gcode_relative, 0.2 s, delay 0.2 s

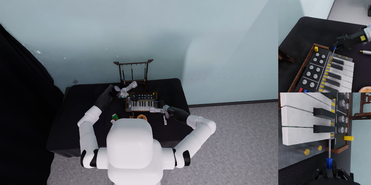R 576 -222 39, 79 25 -56, 58 0 82, 12. L 567 2 133, 23 -67 -70, -95 -32 0, 29. Camera -148 -30 1257, 57 1 -82, -1 -100 -1

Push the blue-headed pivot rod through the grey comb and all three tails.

T1 G91 G1 X-0.4 Y2.3 Z0.0 A0.0 B0.0 C0.0 S0.0
T2 G91 G1 X0.0 Y0.0 Z0.0 A0.0 B0.0 C0.0 S29.5
